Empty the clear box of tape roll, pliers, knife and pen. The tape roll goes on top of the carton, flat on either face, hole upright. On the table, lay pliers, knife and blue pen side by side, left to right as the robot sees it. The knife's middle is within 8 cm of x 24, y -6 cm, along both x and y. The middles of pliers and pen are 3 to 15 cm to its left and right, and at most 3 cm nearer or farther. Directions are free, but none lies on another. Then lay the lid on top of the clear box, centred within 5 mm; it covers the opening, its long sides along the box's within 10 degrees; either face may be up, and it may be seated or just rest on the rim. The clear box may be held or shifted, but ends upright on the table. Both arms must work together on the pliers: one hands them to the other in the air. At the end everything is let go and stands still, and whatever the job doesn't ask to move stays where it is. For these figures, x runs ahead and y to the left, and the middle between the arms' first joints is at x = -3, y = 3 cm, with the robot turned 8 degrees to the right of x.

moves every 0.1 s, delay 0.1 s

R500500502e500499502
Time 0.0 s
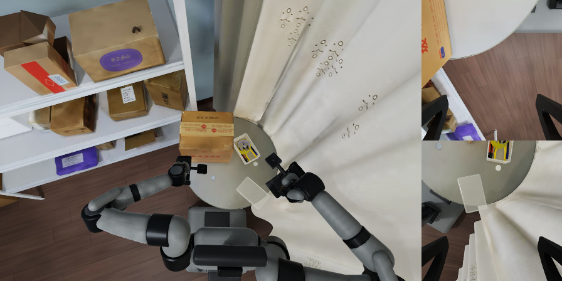C570 R569714283501596530581482556089e604653203 L470770300501600500497500400089e412682250

R500499509500498499500e500497509 L503500498
R501497519500496497500e499495517 L503500498
R501496529500494496500e497491527 L503500499
R499494536501492494500e494489533 L503500499
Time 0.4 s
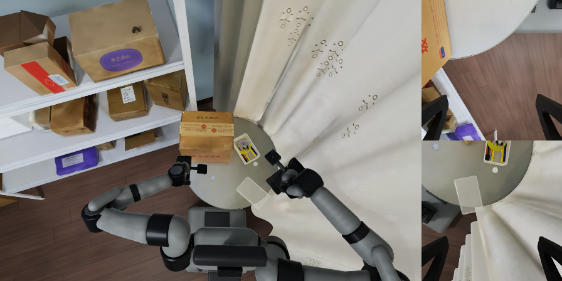C570 R569713288502595531578479559089e603652207 L470770300501600500497500400089e412682250

R497494540500491493500e490487538 L502500499
R494491545499490492500e485485543
R490487549500490490500e479484545
R486485549500490488500e473484545
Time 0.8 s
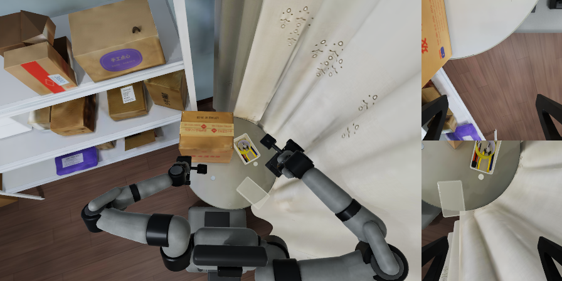C570 R569709305508594532568471568089e600647222 L470770300501600500497500400089e412682250

R481483548499490488500e468484543
R478481546500491487500e464485540
R474479543501491487500e460486536
R471481536500492487500e459488531
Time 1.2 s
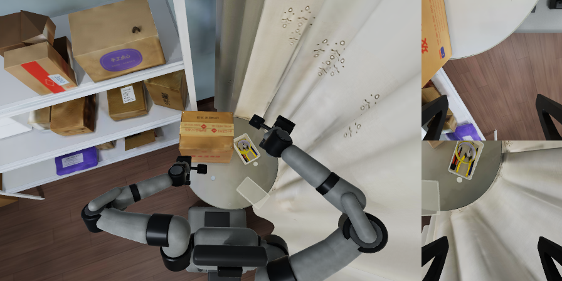C570 R564702324520592534553461575089e589641238 L470770300501600500497500400089e412682250

R472479532501494488500e460490526
R472481526501495489500e462493521
R476485519500496491500e468495515
R482489514500498493500e475497510
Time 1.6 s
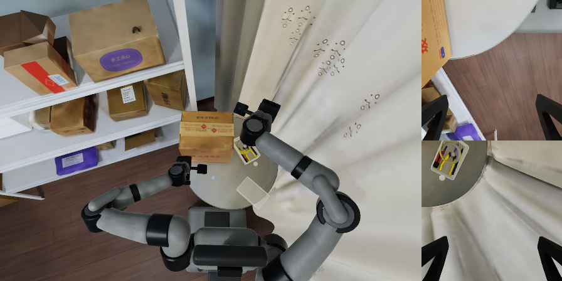C570 R554694337531588537540453579089e575638248 L470770300501600500497500400089e412682250

R489493508501499496500e484498506
R496498503e493499502
hold
R503500501
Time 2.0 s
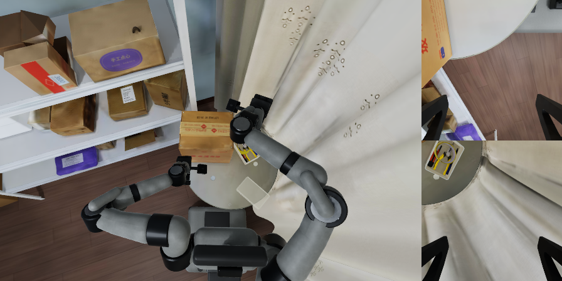C570 R550692340535586538535451579089e569637251 L470770300501600500497500400089e412682250

R502499501
hold
R499500501e499501502
R490504504499498501500e499504507
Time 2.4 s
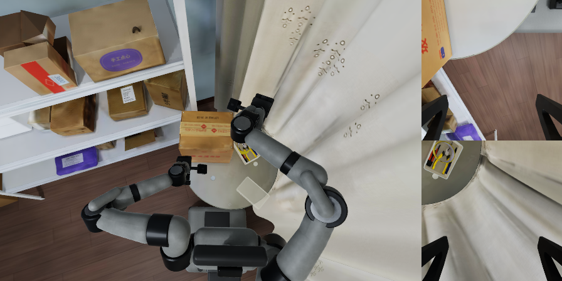C570 R551691340535586538536450579089e569637251 L470770300501600500497500400089e412682250

R478509508498494503500e498508515
R464514512497491505500e498514523
R455517514497490506500e498519529
R447520515497489508500e497525534
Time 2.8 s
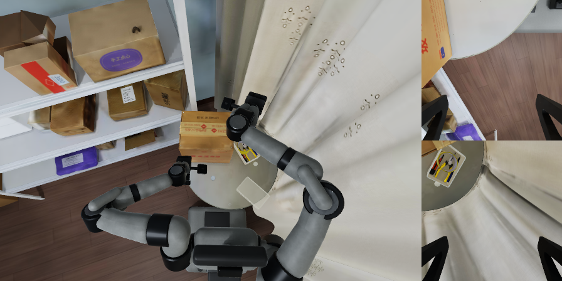C570 R542693344529587540532452582089e569641257 L470770300501600500497500400089e412682250

R443521515497488511500e498531537
R441519514497488514500e499537538
R442517514497490516500e498543538
R447514515497492519500e497549536
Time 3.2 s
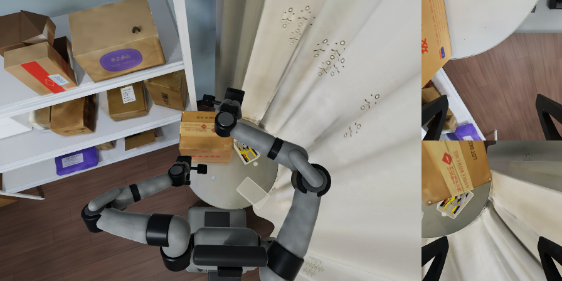C570 R521698352509590543526456586089e569653270 L470770300501600500497500400089e412682250

R454512517496495522500e497555533
R465509520496499524500e496559529
R478509523496503525500e495562524
R492512524495506526500e495563518
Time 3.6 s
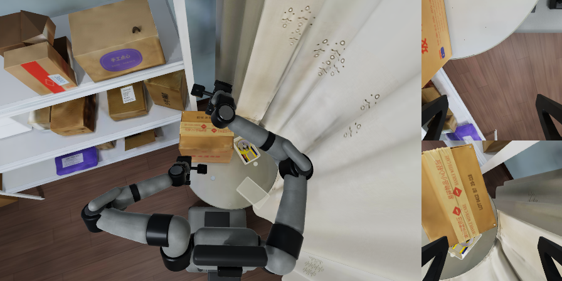C570 R506699362480588543534465587089e568673282 L470770300501600500497500400089e412682250

R506516526494510526500e495563512
R520524528493513524500e493563506
R530532526491515523500e492560501
R537539521490516521500e492557497
